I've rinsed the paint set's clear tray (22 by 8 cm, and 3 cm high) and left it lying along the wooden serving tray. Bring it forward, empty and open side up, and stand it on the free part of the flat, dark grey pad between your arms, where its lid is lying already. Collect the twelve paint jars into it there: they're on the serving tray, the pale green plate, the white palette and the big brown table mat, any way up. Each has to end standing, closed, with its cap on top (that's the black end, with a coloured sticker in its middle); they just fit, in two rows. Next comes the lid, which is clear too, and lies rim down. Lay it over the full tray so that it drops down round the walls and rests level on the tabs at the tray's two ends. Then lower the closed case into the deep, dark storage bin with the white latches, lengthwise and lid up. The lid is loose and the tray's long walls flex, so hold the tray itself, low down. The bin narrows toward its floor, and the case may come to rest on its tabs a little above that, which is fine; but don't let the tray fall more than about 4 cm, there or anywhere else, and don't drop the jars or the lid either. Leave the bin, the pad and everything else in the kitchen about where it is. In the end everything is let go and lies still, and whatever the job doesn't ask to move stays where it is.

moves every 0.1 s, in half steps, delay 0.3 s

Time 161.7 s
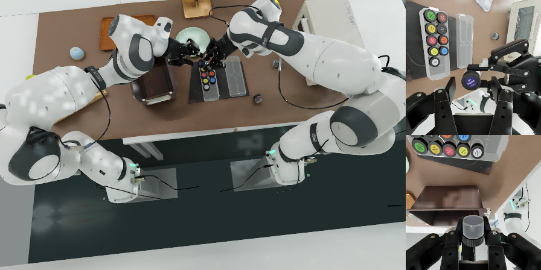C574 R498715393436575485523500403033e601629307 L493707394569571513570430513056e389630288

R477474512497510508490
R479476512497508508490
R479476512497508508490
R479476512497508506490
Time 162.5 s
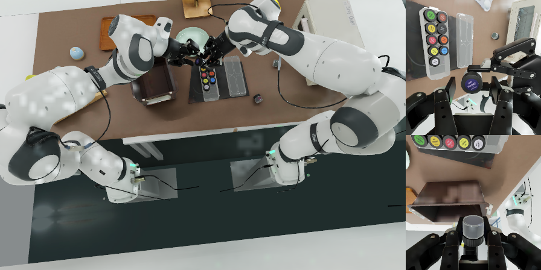C574 R495711393434574486521500402033e601629307 L493707394569571513570430513056e389630288

hold
hold
hold
hold
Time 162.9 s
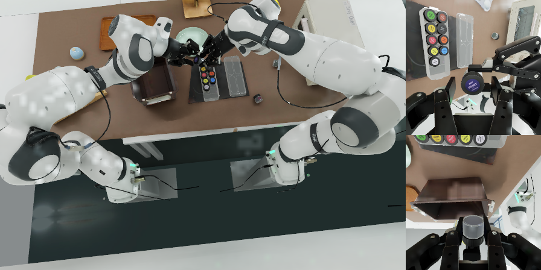C574 R494710394433573487519500402033e602629307 L493707394569571513570430513056e389630288

hold
L500500500500500500460
L500498500500500500460
L500500500500500500460
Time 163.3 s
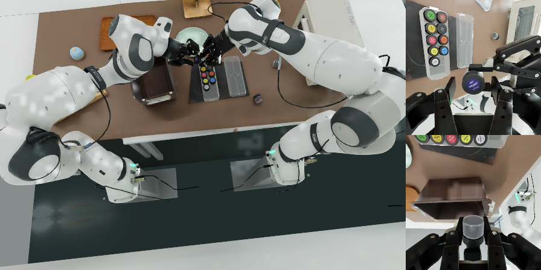C574 R494710394433573487519500402033e602629307 L493707394569571513570430513056e389630288

L500500500500500500460
L502498500500500500466
L502500500500500500466
R500502500500500500524 L502500500500500500466
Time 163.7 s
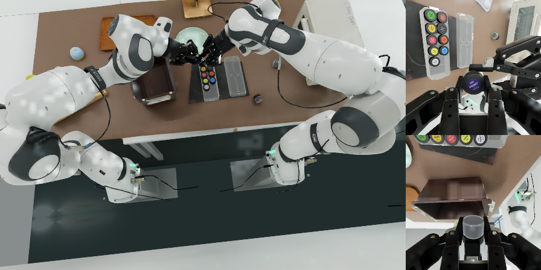C574 R494710394433573487519500402033e602629307 L493707394569571513570430514033e389630288

R500502500500500500524
R506496501500500500524 L500502500
R512490501500500500516 L498506500
R531478507498500498500 L494516499
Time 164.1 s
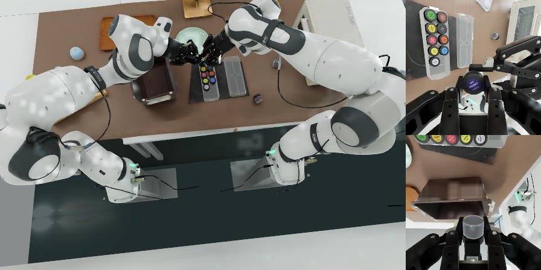C574 R494710394433573487519500402037e602629307 L493707394569571513570430514033e389630288

R549464509498500496500 L488526497
R575460516499502490500 L486542495499500506490
R594458520502504484500 L482554496499500512490
R591466517500506484500 L484550498501500512490
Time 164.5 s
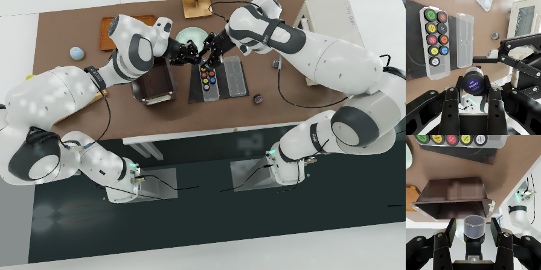C574 R495710395432573487519500402057e602629307 L493707394569571513570430514033e389630288

R595480516500506482500 L492556499500500520490
R599496518500508478500 L500564498501502528490
R604508523498508476500 L506572499500500534490
R606516525499508474500 L520574500498500538490
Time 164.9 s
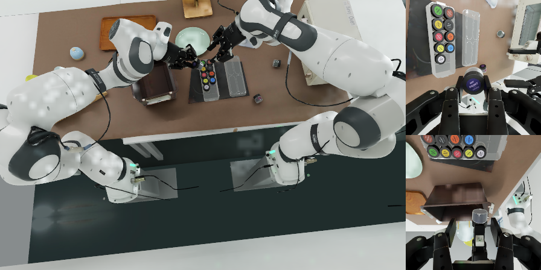C574 R506705398435575487518498402057e604629305 L491712392568573511571431515033e390630288

R604522525499508474500 L530572503498498540490
R604524527499510474500 L538568506498498540490
R579516518500508480500 L535548514499498528490
R579520518500508480500 L541546514499500528490
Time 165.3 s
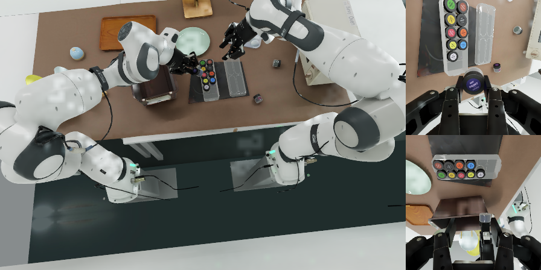C574 R517707402442580488515497401057e605629303 L491719389559580509579440514033e392630289

R583528519500508478500 L545546515499500530490
R594536522498510476500 L551550509496500536490
R577530516498508480500 L545540511495500528490
R579534518498508480500 L547544511495500528490
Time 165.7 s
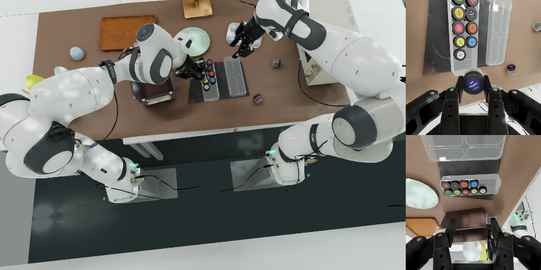C574 R528710406448585490512496401057e604629303 L495726387546589507587454515033e398629293

R582538521498508478500 L545550513495502530490
R592546528498510476500 L547556511496502534490
R574538524498508480500 L543544512497500526490
R576542526498508480500 L543548514497500526490
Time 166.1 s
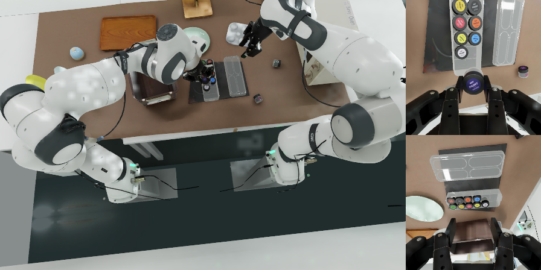C574 R540715409456589492508496400057e604629303 L501732385531595505594468515033e404630300

R579546530498508478500 L539554514497500528490
R589554535500510476500 L537562512497502532490
R571544532500510480500 L535550512498502524490
R573546532500510480500 L535550514498502520490
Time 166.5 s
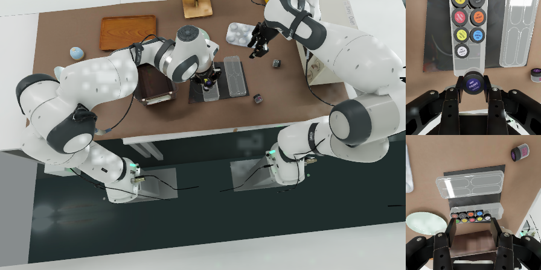C574 R550720412463592493505494400057e603629304 L505738384518598502597482515033e410632307

R577548532502510478500 L529550515498500516490
R589554535503510474500 L523550514500500518490
R572544528502508478500 L521540512503500514490
R572548528502510480500 L519534512503500510490
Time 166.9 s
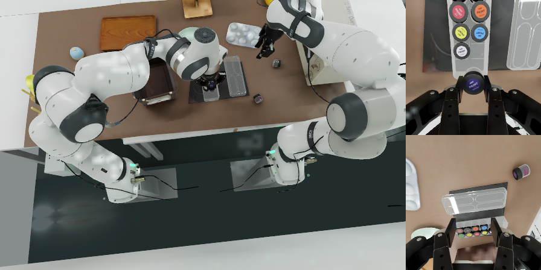C574 R559726416469595494501494400057e602629307 L508745383507600499599493514033e415635314

R575550530502510478500 L517528512503500508490
R585558533502512476500 L513526513503500508490
R570548527502508480500 L511520513505500507490
R568554527502508480500 L513518513505500507490
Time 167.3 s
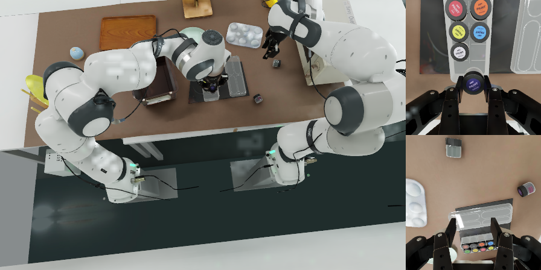C574 R568732419477597496498495400057e601629311 L509749383503600498599498514033e418637318

R568558527502510478500 L513514513506500505490
R570562527502510476500 L513514513506500505490
R560552522502508480500 L513514513506500505490
R550548519502506482500 L513514513506500505490
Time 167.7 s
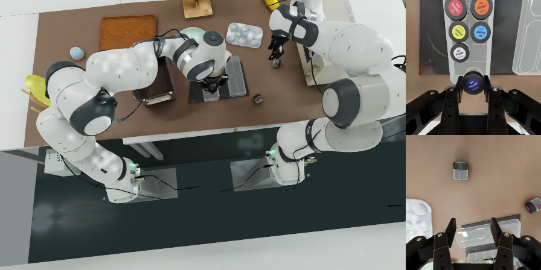C574 R577739423485599497494496400057e600628315 L509750383502600497599499514033e419637319

R545542517502506484500 L513512511
R539540516501506486500 L511510509
R535536514503506488500 L505506507
R531530511503506488500 L499502506
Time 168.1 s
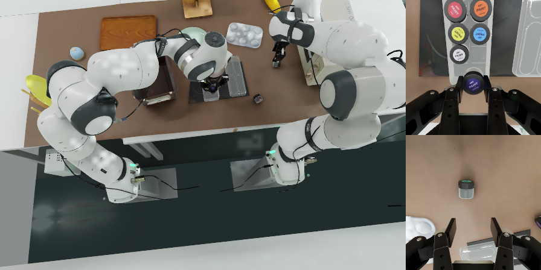C574 R584746425492600498491497400057e600629320 L509751384500600499599500514033e419638320

R529526511503504488500 L498498504
R525524509501504488500 L496496500
R523522508501504490500 L496496498
R523524508501504490500 L496496496
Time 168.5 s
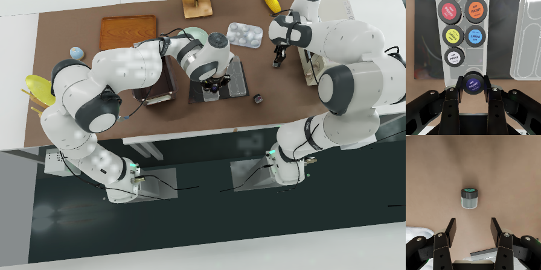C574 R587751427495600499489498401057e599629323 L511753385500600500599500514033e421639322

R521522508503502490500 L496496498
R519516508503502492500 L496496498
R517512506503502492500 L496496498
R516506506501502492500 L496496498
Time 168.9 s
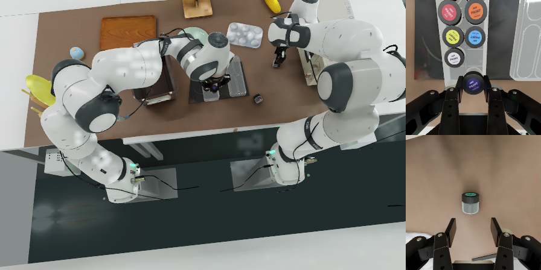C574 R588753427496600499488498401057e599629325 L511753385500600500599500514033e421639322

R516506506501502492500 L496496498
R516506506501502494500 L496496498
R512504505 L496498498
R508504505 L494500497
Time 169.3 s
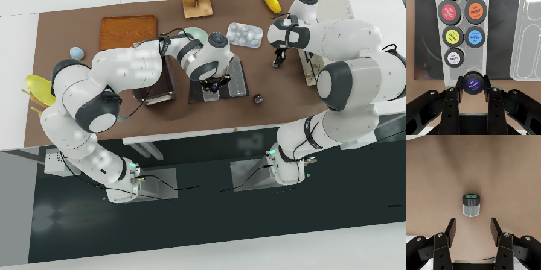C574 R589755427497600499488499401057e599629326 L511752385500600500599500514033e421639322

R504502502 L494502497
L494502495
L494502495
L496502496
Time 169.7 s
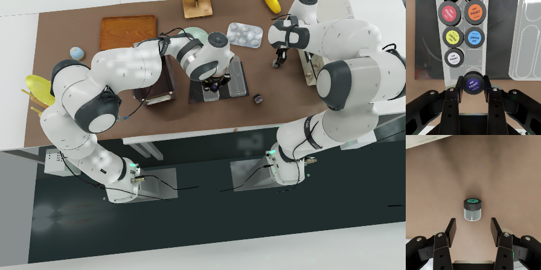C574 R591755428499600499487499401057e599629326 L511752385500600500599500514033e421639321

hold
hold
hold
hold
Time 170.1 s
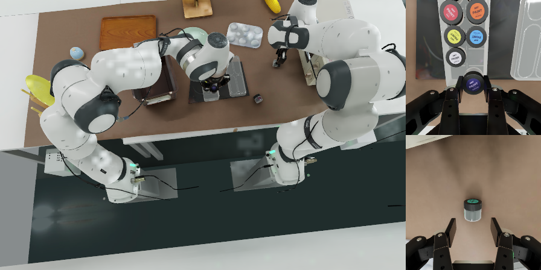C574 R590755428500600499487499401057e599629326 L510752385499600500599501514033e421639321

hold
R498506502 L502506500
R498514502 L502514500
R498528502 L504526502
R498542500 L505538507
R498552498 L512538519
R498554496 L517538528
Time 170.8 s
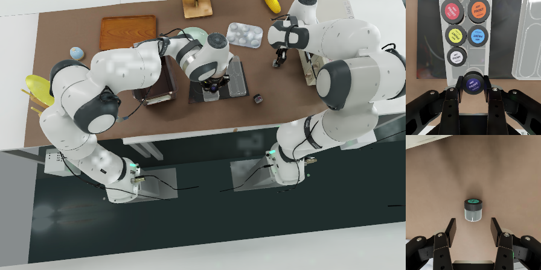C574 R590756428500600500487500401057e599629327 L510753384499600500599501514033e421639321

R499544494 L521532530
R497534494 L521524534
R497522494 L522518537
R497516494 L522512538
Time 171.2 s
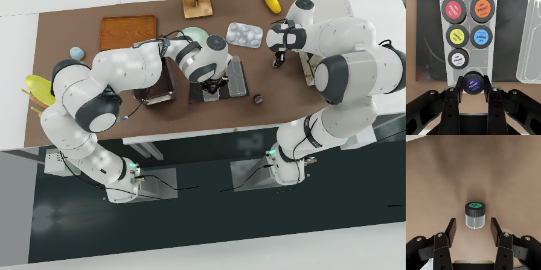C574 R591762429500600500486500401057e598630331 L509756385499600500599501514033e421639322

R497514494 L522512540
R497512492 L521512534
R497510492 L519512534
R497508492 L516512536
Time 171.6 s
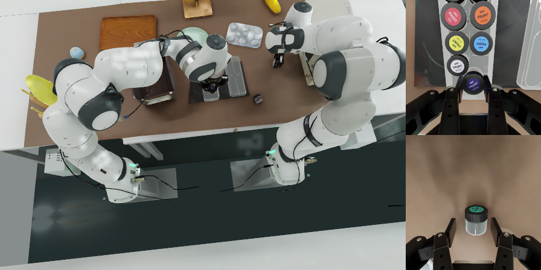C574 R591765429500600499486499401057e598631334 L509757387499600500599501515033e422640324

R497506492 L517512534
R497506492 L517512532
R497506494 L515512526
R496504496 L516512524
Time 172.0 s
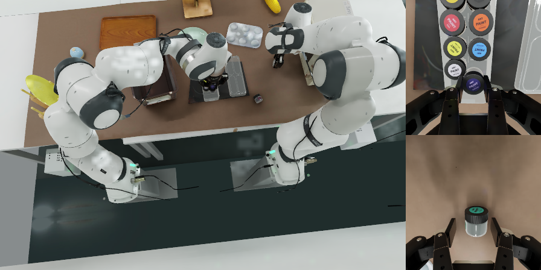C574 R591766429500600499486499401057e598631334 L509757389499600500599501516033e422640324

R496500498 L516512522
R496498500 L516512522
R496498500 L514512520
R496498500 L509510513
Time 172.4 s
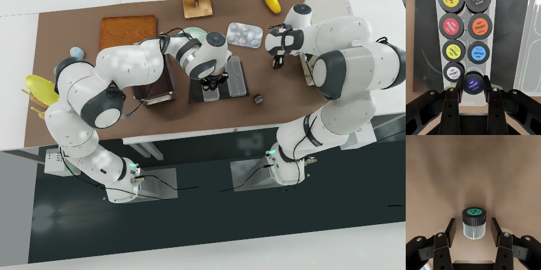C574 R591767428500600499486499401057e598631334 L509757391499600500599501516033e423641325

L505504507
hold
L500496496
L499496494
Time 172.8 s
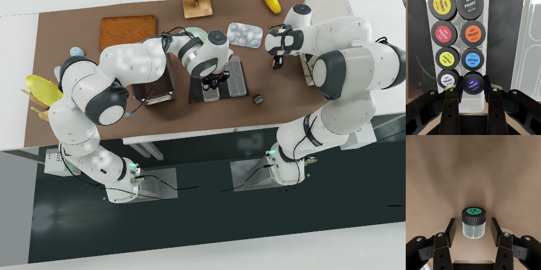C574 R590767428500600499487499401057e598631334 L511759393500600500599500514033e424643328

L499496494
L499496494
L498496496
L496496496
